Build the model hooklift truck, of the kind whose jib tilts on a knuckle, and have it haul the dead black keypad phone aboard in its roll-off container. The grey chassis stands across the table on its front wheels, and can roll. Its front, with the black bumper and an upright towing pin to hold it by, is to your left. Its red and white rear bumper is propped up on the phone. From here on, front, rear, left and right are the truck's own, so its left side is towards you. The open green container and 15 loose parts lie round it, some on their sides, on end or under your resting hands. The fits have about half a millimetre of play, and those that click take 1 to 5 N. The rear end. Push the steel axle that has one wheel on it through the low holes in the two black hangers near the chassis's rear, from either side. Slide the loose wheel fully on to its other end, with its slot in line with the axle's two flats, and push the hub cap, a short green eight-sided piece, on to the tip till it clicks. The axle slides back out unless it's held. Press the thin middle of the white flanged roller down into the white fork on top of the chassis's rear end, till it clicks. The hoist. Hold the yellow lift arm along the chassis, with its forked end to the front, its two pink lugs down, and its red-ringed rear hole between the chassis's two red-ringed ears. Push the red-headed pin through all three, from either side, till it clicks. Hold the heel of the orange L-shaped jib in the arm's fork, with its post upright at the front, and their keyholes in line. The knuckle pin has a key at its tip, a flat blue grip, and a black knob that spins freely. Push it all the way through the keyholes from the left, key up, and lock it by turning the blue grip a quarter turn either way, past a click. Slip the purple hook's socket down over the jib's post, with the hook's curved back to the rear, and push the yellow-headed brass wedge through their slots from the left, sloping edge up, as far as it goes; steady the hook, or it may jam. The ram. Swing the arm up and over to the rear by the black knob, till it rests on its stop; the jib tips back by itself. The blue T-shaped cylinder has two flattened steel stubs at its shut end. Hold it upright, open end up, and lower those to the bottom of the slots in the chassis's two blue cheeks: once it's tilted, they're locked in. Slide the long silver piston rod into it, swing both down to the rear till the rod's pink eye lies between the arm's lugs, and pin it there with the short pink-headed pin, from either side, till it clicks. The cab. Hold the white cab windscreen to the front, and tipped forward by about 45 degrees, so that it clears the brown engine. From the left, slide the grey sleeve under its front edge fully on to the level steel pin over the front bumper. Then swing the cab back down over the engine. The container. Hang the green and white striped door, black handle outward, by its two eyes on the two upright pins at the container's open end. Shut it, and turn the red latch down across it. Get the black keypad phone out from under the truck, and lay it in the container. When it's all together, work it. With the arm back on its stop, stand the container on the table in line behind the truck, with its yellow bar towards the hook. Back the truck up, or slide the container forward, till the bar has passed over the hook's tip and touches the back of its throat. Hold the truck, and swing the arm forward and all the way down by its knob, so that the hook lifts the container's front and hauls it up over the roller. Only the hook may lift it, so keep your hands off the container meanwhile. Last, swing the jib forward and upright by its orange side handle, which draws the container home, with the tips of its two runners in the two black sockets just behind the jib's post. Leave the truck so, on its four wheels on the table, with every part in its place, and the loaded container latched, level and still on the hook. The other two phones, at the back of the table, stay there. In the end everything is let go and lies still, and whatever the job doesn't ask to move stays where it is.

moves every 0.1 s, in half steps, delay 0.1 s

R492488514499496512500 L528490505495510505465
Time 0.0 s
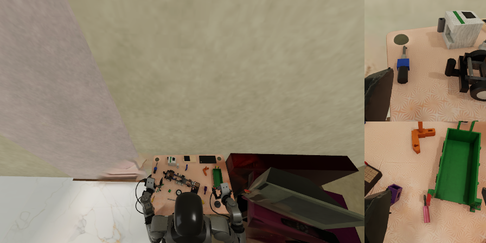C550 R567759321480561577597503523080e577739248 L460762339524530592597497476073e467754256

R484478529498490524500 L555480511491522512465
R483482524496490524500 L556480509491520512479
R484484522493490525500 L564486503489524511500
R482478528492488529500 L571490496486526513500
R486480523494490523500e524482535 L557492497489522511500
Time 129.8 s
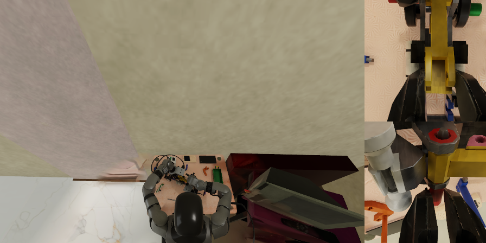C550 R522773340501592539409485539011e564722304 L502769338549584479462499408024e458716308

R487508478491494502490 L503492513505496497490
R492506485494494500490 L502496509
R492506485494494500490 L501494511
R494504490494494498490 L500496506502498499490
R496502493496496499490 L499498504501500498490
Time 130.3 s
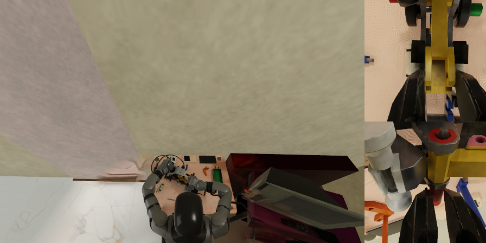C550 R522773340501592539409484539011e565721304 L502769338550584479462500408024e458716308

R496502493 L499500502
R497500497498498499490 L498500499500500500490
R499498502 L499502496498502501490
R499498502500500500490 L497504495
L497504495
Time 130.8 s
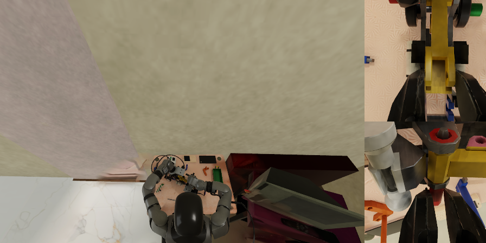C550 R521773340501592539409485538011e564721304 L502769338550584479462500408024e458716308

L499502496
L497502495
L497502495
L497502495
L497502495
L497502495
L499502496
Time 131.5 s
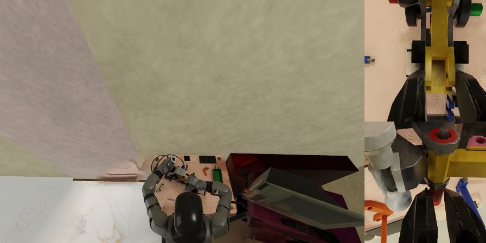C550 R521773340501592539409485538011e564721304 L502769338550584479461500408024e459717308

L499502496
L499502498
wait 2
L499504498497500497490
R500500500 L499504498496500493490
L499502498495500495514
L499502498497500497509
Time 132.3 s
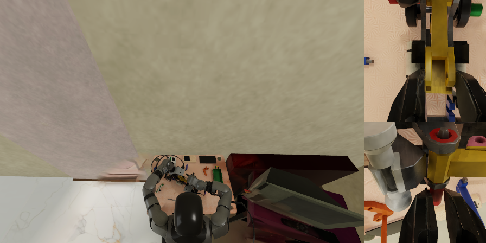C550 R521773340501592539409485538011e564721304 L502769338551583478461499408025e459717308

L500500500499500498507
L504500499
L505500497
L505500497
R500500500500500500514 L505500497
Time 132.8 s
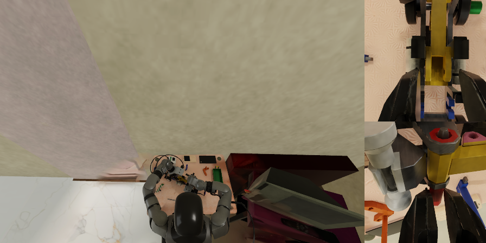C550 R522773340501592539409485538011e564721304 L501769338551583478461499408033e459717308

R500500500500500500513
R500500500500500500510 L502500499
hold
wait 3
L491482504
L481466507
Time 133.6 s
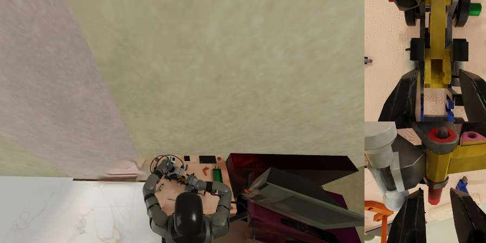C550 R521773340501592539409485538022e565721304 L500768338552582477461499408033e458716308

R501492496 L470460513510506503519
R500484492 L462462517518512503519
R498466483 L461476514526520505510
R497454481 L461488514531526506500
R498466485e506472508 L461494514535528509500
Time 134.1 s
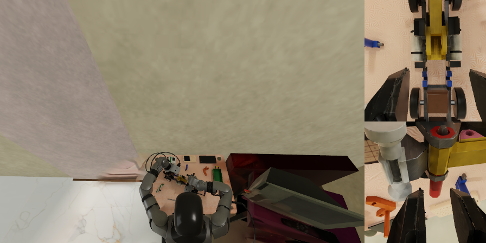C550 R522767338502592539409485538022e565719305 L492762342549586485452511413051e454713306

R496484491e502476509 L460496516535528509500
R500500494 L458500516534530511500
R502506494 L457502515534530511500
L452504516534530513500
L452506516533528515500
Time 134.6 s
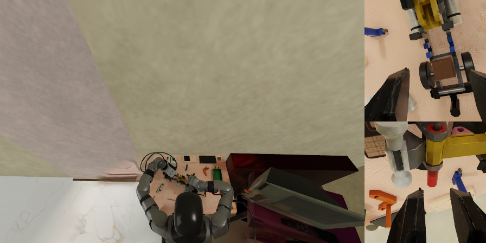C550 R521766337501592539409485538022e566716306 L484762345541591498434528431051e451712305

L452508516531530517500
Re498486506 L450508516531528517500
Re498484506 L450510516528528518500
L451512512528530520500
R501504498 L449514513527530522500
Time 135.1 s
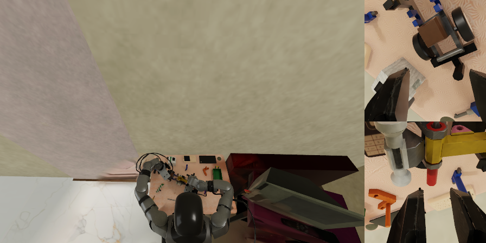C550 R521766337501592539409485538022e566714306 L476764348534594510419534452051e449710303

L449516513527530524500
L446518515527528524500
L446516515526528526500
L448516515524528525500
Re497484505 L453516514524530525500
